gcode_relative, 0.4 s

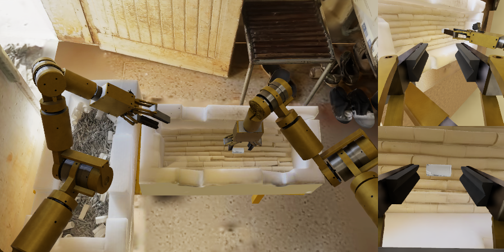R 511 -154 -77, 13 -1 -99, 0 -100 1, 59. L 503 124 132, 0 -71 -71, -2 -70 71, 41. Camera -14 50 1099, 46 -1 -89, 0 -100 1

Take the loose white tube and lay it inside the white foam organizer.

T1 G91 G1 X-10.5 Y-2.1 Z66.7 A-0.1 B0.1 C0.0 S59.3
T2 G91 G1 X0.0 Y0.0 Z0.0 A0.0 B0.0 C0.0 S41.9
